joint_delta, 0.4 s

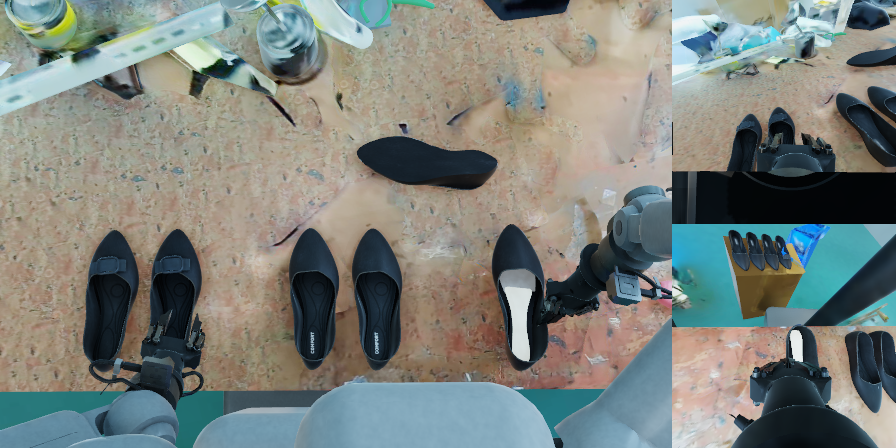R joints 48 48 -156 95 -38 35 15, 216 -339 73, -37 30 -88, 14 95 27, 4. L joints 97 -12 8 -133 -57 4 -51, 229 270 111, 62 -1 -78, -18 -98 -13, 44. Camera 118 15 1388, 20 0 -98, -1 -100 0

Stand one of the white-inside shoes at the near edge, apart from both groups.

R445497527459484493522496 L500500500500500500500501
